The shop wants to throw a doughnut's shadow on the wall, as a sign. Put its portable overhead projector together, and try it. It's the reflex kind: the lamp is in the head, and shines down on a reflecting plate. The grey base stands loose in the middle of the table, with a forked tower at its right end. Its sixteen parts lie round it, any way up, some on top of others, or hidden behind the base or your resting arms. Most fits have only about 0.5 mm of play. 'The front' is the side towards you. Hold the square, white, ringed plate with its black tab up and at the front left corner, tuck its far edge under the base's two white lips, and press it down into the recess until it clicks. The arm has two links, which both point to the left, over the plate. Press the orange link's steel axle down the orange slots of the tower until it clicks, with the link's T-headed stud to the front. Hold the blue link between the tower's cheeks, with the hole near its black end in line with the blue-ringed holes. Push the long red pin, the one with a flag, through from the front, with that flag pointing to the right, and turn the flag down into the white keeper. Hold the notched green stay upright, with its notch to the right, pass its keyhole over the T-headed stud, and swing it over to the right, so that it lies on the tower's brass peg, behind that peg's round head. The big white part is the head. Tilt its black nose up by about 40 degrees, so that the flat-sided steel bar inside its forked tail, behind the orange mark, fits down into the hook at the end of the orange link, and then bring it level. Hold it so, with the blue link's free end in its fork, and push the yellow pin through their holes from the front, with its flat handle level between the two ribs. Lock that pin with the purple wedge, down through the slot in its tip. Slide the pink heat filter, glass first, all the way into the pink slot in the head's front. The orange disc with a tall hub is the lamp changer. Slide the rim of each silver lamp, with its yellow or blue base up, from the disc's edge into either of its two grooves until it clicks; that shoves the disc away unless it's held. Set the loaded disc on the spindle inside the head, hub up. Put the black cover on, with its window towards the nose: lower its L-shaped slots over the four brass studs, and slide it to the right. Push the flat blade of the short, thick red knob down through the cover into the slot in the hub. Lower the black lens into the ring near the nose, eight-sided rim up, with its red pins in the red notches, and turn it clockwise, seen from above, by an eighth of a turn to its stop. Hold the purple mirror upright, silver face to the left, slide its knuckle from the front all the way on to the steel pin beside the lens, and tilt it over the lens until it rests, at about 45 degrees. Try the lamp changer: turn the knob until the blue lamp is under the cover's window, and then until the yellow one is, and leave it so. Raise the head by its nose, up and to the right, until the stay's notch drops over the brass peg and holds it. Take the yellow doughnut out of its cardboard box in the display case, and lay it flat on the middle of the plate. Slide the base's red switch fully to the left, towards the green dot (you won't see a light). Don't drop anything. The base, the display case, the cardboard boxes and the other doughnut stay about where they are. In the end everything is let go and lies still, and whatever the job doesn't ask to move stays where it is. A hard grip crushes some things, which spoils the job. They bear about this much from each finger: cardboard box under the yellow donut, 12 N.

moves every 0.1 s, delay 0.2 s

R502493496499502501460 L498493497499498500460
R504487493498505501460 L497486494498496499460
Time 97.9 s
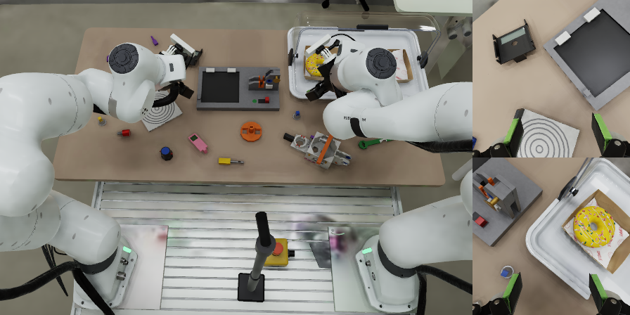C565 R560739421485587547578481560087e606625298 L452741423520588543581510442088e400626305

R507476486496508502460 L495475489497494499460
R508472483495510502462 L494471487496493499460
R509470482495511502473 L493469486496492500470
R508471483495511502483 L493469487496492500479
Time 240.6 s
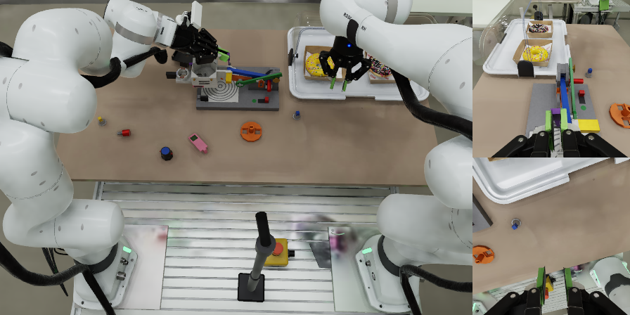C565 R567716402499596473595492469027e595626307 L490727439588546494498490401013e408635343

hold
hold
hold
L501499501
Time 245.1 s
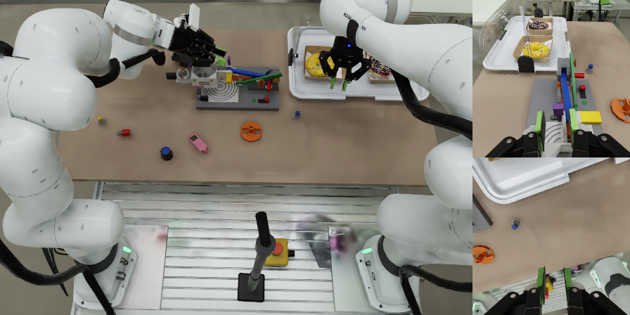C565 R567716402499596473595492469027e595626307 L486729439588547494498490401038e407635343

L485496469509505511500
L491501464510506512500
L491501465510506512500
L490502466509506512500
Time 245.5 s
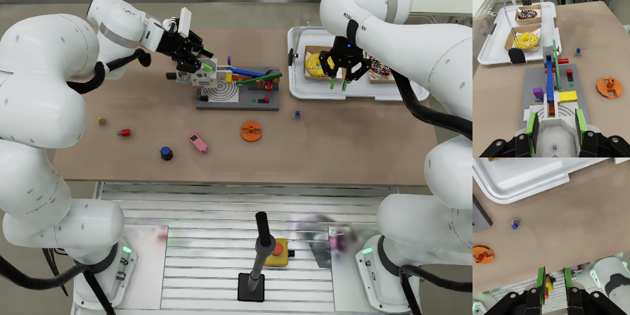C565 R567716402499596473595492469027e595626307 L478726430581559493491501400051e407630331

L490502465509506512500
L491501465508507513500
L490501466508507513500
L489503466508508512500
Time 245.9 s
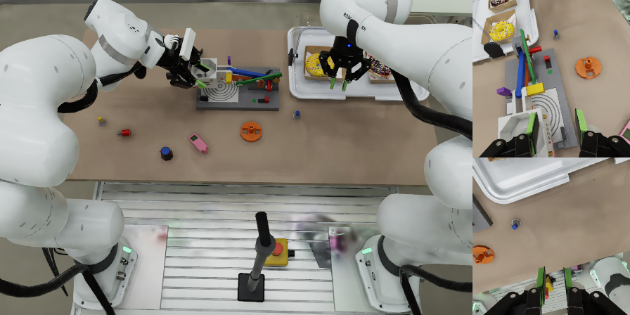C565 R567716402499596473595492469027e595626307 L474726416569572495480512403051e407627314

L490505465508508512500
L490509466507508512500
L491511468506508512500
L491518472506509512500
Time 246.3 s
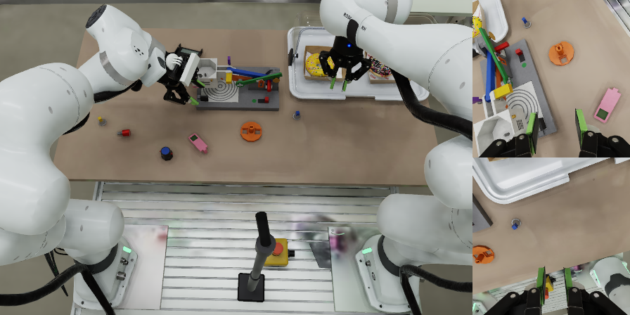C565 R567716402499596473595492469027e595626307 L470728402555584496465519408051e407626298

L491522475506509512500
L494525480505508511500
L495522485504507510500
L496518490504506508500
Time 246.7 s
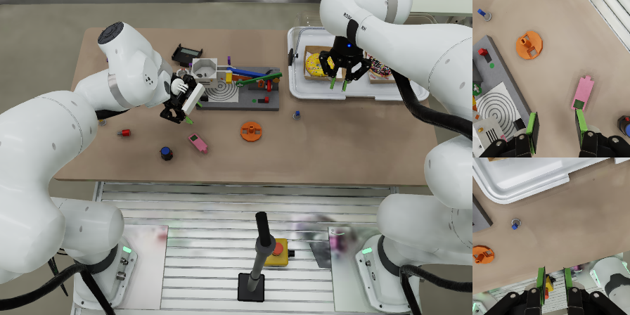C565 R567716402499596473595492469027e595626307 L466737390537593498448519417051e407628288

L497510495502502504500
L498509497502505507500
L498509497503509510500
L500508498503506509500
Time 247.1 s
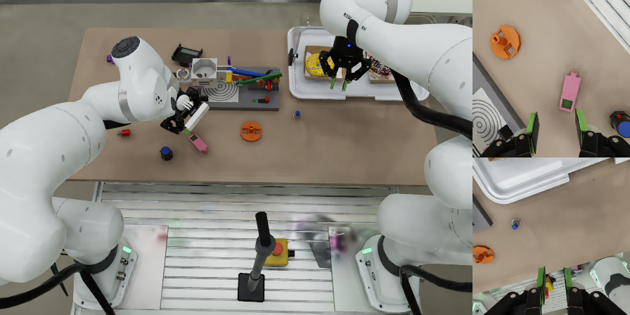C565 R567716402499596473595492469027e595626307 L464742387528596499440517422051e408628287

L498507500502506508500
L497507501502508510500
L499507501502507509500
L500506502502507509500
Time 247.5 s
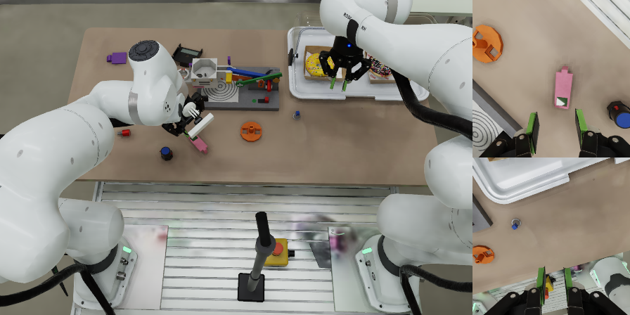C565 R567716402499596473595492469027e595626307 L464745386516599500430512430051e410628287

L498507501502508510500
L499507501501507510500
L500504501500503505500
hold
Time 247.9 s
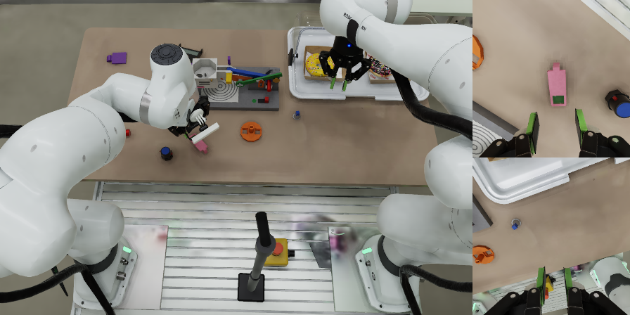C565 R567716402499596473595492469027e595626307 L464748387503600502421503439051e412628290

hold
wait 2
L499511499
L499520499501499501500
L500524500
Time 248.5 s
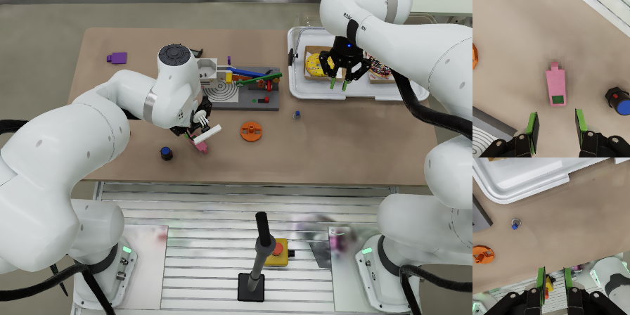C565 R567716402499596473595492469027e595626307 L463749387500600502420501440051e413628292

L500513502
L499508502
L499509501
L501512501
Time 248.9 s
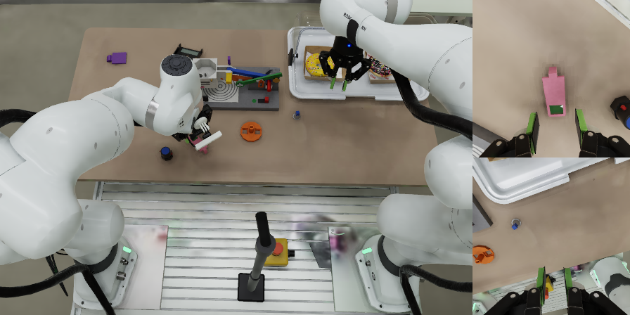C565 R567716402499596473595492469027e595626307 L463756386499600503421501439051e414628297

L500510502
L500507502
L500507501
L500508500
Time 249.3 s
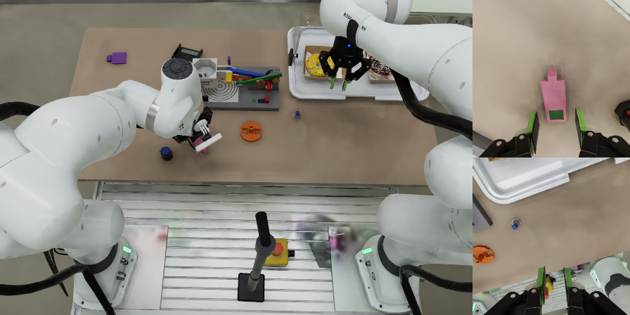C565 R567716402499596473595492469027e595626307 L463760387499600503421501439051e415627300

L500508501
L500504501
hold
hold
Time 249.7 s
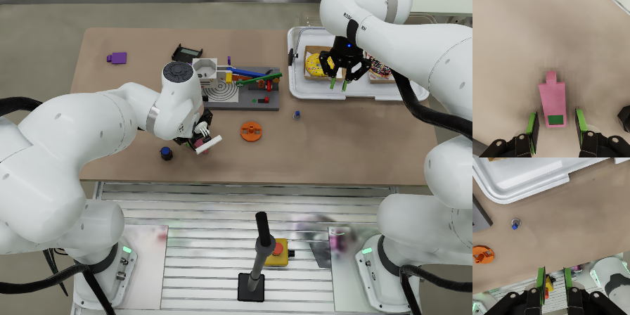C565 R567716402499596473595492469027e595626307 L463762387499600503421501439051e415627302

hold
L500500500500499500460
L500500501500499500460
L500500501500500500460
